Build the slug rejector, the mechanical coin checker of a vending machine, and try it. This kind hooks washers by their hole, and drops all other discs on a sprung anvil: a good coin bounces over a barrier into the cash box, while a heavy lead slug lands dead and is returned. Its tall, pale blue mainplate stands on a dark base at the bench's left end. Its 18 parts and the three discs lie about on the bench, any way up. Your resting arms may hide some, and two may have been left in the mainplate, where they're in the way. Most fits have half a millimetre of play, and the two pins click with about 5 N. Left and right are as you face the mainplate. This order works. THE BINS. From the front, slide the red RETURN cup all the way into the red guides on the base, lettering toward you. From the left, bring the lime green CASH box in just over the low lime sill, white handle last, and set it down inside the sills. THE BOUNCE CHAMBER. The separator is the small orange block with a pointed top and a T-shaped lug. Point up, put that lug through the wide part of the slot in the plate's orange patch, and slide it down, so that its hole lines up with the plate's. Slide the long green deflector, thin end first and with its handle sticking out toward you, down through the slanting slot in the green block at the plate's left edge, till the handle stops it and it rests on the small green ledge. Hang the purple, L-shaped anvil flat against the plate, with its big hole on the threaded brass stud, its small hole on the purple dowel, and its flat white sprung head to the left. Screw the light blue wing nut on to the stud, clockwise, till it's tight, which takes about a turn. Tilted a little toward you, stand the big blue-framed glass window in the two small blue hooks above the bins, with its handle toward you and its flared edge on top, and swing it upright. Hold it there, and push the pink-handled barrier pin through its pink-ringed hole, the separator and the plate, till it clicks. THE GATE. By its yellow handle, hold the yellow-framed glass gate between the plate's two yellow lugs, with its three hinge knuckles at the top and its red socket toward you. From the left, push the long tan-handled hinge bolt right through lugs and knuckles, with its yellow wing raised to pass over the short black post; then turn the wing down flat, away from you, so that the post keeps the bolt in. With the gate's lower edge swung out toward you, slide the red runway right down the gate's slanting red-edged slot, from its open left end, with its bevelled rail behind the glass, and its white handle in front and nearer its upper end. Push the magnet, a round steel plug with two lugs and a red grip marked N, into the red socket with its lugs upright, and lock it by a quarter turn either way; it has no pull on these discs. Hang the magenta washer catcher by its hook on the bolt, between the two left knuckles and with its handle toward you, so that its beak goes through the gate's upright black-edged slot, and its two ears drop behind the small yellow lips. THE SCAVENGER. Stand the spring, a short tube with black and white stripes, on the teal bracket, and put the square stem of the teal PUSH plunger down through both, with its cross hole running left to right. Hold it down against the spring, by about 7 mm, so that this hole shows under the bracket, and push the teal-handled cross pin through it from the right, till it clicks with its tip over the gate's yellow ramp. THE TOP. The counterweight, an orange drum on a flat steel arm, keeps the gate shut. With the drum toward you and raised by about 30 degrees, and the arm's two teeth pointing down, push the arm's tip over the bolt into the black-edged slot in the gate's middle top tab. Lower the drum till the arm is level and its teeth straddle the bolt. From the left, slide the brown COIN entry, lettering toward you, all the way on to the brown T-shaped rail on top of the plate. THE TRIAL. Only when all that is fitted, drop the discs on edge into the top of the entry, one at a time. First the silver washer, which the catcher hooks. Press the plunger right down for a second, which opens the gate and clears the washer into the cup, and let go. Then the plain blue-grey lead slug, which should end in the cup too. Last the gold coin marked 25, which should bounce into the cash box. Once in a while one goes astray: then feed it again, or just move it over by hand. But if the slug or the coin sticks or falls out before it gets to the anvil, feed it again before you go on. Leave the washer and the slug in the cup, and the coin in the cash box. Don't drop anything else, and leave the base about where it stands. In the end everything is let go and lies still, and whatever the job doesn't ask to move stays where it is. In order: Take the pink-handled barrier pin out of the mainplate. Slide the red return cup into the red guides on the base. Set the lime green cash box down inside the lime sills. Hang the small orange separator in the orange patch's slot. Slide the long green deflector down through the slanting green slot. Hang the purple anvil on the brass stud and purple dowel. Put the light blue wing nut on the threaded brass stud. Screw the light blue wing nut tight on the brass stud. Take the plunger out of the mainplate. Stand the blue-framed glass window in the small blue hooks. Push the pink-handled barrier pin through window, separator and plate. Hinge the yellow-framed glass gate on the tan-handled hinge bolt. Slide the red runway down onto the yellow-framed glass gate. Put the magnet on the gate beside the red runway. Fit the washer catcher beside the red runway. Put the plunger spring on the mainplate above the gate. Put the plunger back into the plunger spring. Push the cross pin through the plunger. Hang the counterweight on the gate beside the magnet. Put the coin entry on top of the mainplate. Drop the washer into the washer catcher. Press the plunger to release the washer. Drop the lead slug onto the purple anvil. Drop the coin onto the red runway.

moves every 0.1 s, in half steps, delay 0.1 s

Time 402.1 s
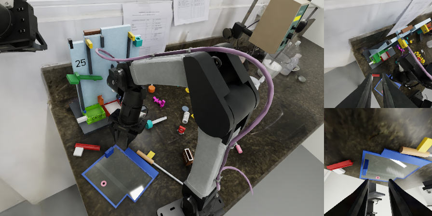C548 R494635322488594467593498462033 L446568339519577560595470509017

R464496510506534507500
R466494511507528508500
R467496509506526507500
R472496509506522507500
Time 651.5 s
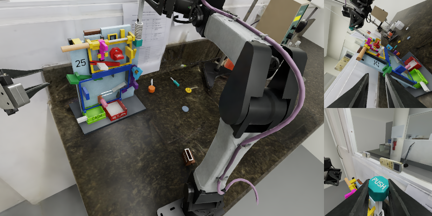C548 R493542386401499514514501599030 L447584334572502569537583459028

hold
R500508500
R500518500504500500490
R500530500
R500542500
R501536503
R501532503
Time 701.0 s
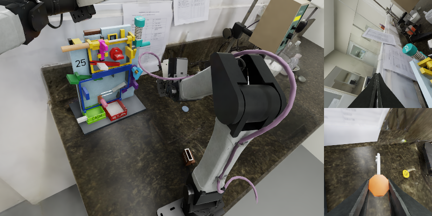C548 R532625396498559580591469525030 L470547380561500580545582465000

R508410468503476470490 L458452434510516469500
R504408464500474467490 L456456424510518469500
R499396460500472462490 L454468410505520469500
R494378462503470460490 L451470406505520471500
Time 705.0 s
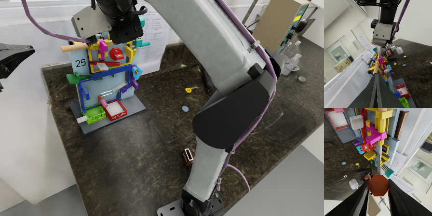C548 R488559360504569572453437563030 L446564332578486562560548436000

R503494508507504499490
R503496508508504497490
R506492505507504499490
R510486502507504499490
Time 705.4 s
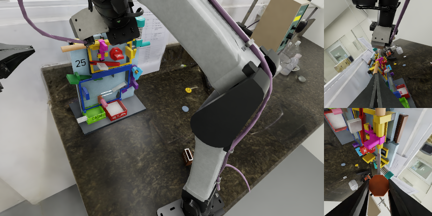C548 R487561361505569572453438563030 L446564332578486562560548436000

R513482501507504499490
R512480499507502499490
R512480499507502499490
R512480499507502499490
R513480500507504499490
R512482499506502501490
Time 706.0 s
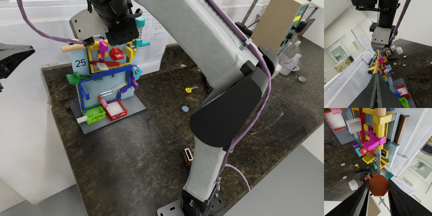C548 R487561362506568573453438562030 L446564332578486562560548436000

R510484498
R508486497
R506486496
R504488495
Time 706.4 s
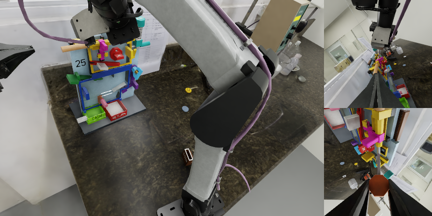C548 R488560362506567574453437562030 L446564332578486562560548436000

R504492497
hold
hold
hold
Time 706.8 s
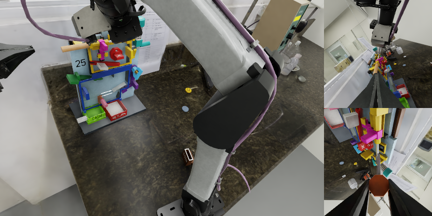C548 R488559361506567574454436561030 L446564332578486562560548436000

R497502501
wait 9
R494502504
R489504508
R488504512
R485508513
R482514514
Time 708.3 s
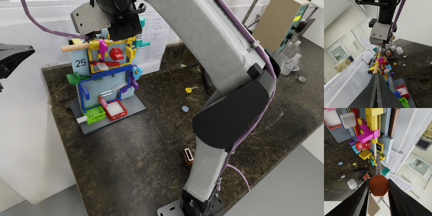C548 R487557362504566575455434560030 L446564332578486562560548436000

R486514511
R492514507
R496512505
R496512503
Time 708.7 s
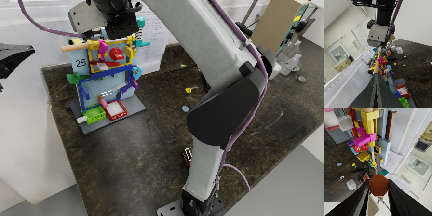C548 R486557363504566575454434560030 L446564332578486562560548436000

R496512503
R496512503
R496512503
R499510502
R500506500
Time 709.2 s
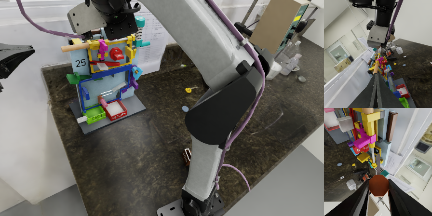C548 R485559363505566575454435561030 L446564332578486562560548436000

hold
hold
hold
hold
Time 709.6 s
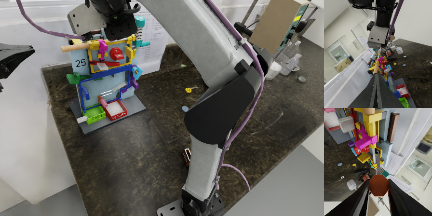C548 R486559363505567574453436561030 L446564332578486562560548436000

hold
R501504503
R500508504
R498510508
R495514506
R495510506
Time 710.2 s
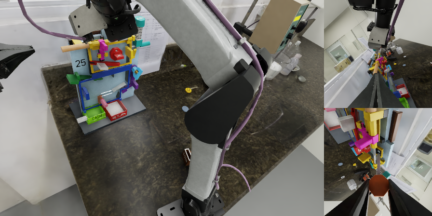C548 R486560364506567574453436562030 L446564332578486562560548436000

R494506504
R496502503
hold
hold
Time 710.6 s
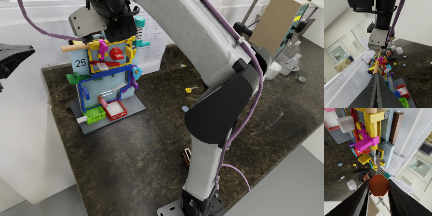C548 R485560364506567574453436561030 L446564332578486562560548436000

R497504501
R497504501
R497502501
hold
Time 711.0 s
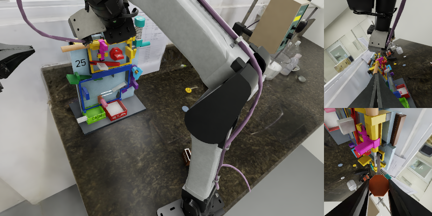C548 R485562365506567574453437561030 L446564332578486562560548436000

hold
R500498500
hold
R502498501
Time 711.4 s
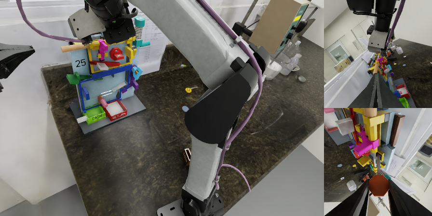C548 R485562365505567574453436561030 L446564332578486562560548436000

hold
R503496499
R504496497
R502498496
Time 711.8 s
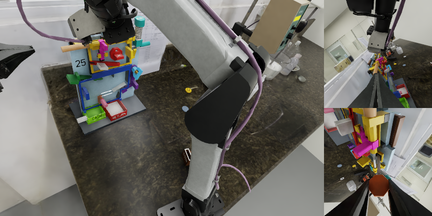C548 R484562365505567574453436561030 L446564332578486562560548436000

R501498498
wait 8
R500500500
R496502503
R496502503
R496502503
R496502503
R496504505
R496504505
R496504505
R496504505
R496504505
R496504505
R496504505
R496504503
R496504503
R496502503
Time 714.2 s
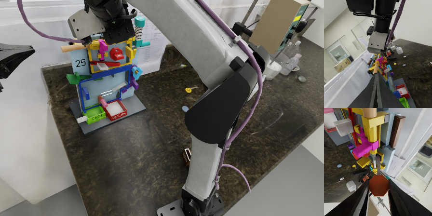C548 R484563366505567574453436561030 L446564332578486562560548436000

hold
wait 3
R498498504
hold
R498500504
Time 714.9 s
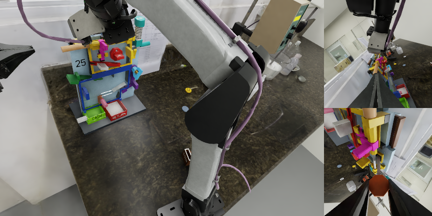C548 R484563366505567574453436561030 L446564332578486562560548436000

hold
hold
hold
hold
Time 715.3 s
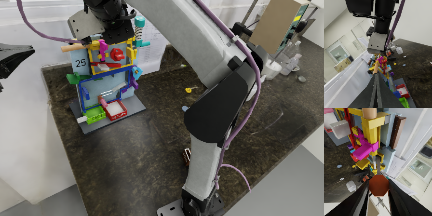C548 R484563366505567574453436561030 L446564332578486562560548436000

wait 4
R500500500
R502504496
R504506495
R505508494
R506504492
R506504492
R506504492
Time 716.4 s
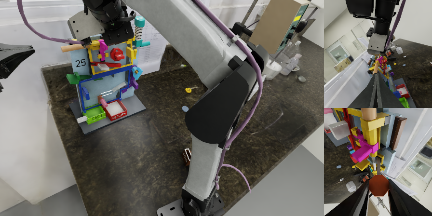C548 R484564366505567574453436561030 L446564332578486562560548436000

R506504492
R506504492
R506504492
R506502492
R507502494
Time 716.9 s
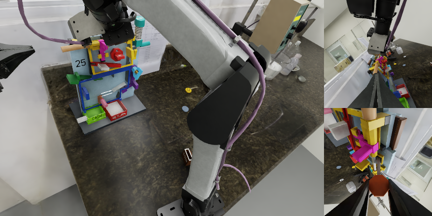C548 R484564366505566575454435561030 L446564332578486562560548436000

R507502494
R507502494
R505502494
R507502494
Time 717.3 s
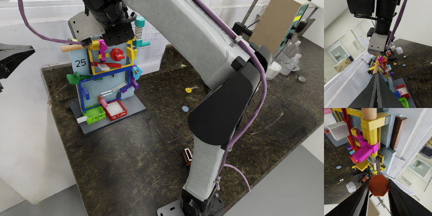C548 R484564366504566575454435561030 L446564332578486562560548436000

R507502494
R506502496
R506502496
R506502496
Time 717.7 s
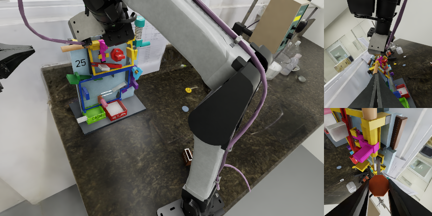C548 R484564366505566575454435561030 L446564332578486562560548436000

R506502496
R506502496
R504502497
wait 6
R504502497
R504504495
R505504494
R506506492
R506506492
R506506492
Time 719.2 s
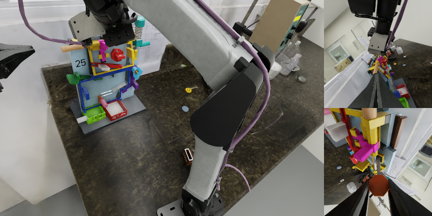C548 R484564366504566575456434560030 L446564332578486562560548436000

R505506494
R505506494498500495490
R504506495498500495490
R505506494498500495490
R504506495498500495490
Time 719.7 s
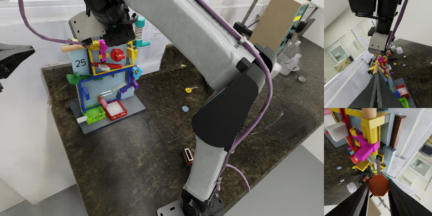C548 R484564366504566575456434560030 L446564332578486562560548436000

R504506495
R504506495
R504506495
R504506495
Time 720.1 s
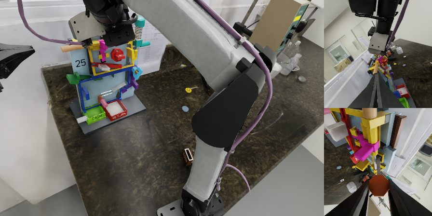C548 R484564366505565576455434560030 L446564332578486562560548436000

R504506495
R504506497
R504506497
R504510495493498492490
R505512494489496490490
R504512495492496494490
R501514498495498496490
R500512500502498501490
R499510502506498505490
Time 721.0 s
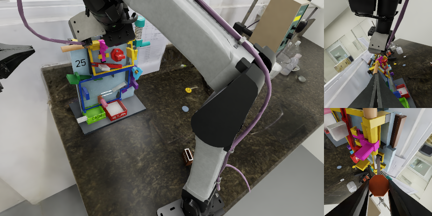C548 R485563365504565576456433560030 L446564332578486562560548436000

R496508503513498510490
R494506504516498512490
R494502504524498515490
R493498506526498519490
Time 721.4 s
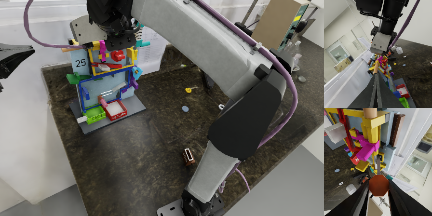C548 R485565364500559581461426554030 L446564332578486562560548436000

R493496506531498523490
R493492506535498525490
R493492506536500526490
R493490506536500526490
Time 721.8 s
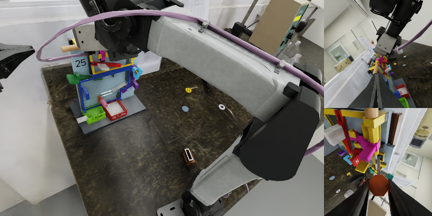C548 R486566363493546588470415543030 L446564332578486562560548436000

R494488504538500527490
R494486504540502528490
R494482504541502530490
R495480502541502530490
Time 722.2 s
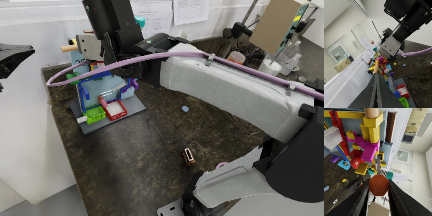C548 R487568362488531595481406528030 L446564332578486562560548436000

R497480501541502530490
R497478501540502532490
R498480499538502531490
R498480499537504530490
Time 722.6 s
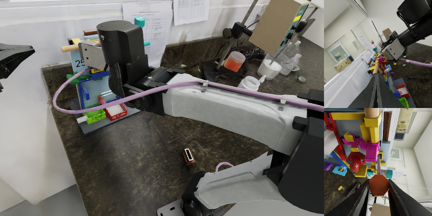C548 R488570362485512598493401511030 L446564332578486562560548436000

R498484499529504523490
R498486499521504516490
R497490501515504511490
R498496499511504510490
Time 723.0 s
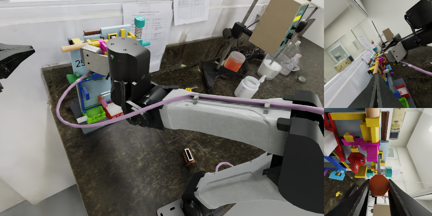C548 R488571361484505599497400505030 L446564332578486562560548436000

R498502499510504507490
R498506499508504506490
R498506499508504506490
R498504499506504505490
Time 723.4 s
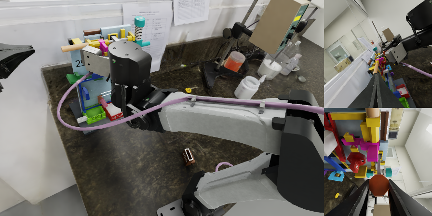C548 R488571361484503599498400503030 L446564332578486562560548436000

R498504499505504504490
R498504499505504504490
R498504499505504503490
R497504501505504503490
